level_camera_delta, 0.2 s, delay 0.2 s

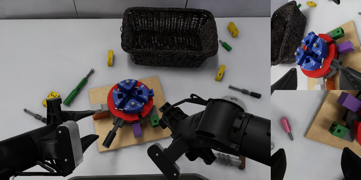R 95 548 195, -13 95 27, -66 -29 69, 60. L -87 487 194, 65 54 54, 11 63 -77, 43. Camera 698, 1 87 50, 100 -1 0

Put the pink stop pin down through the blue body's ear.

R508548491492485479500 L501491500500500498501
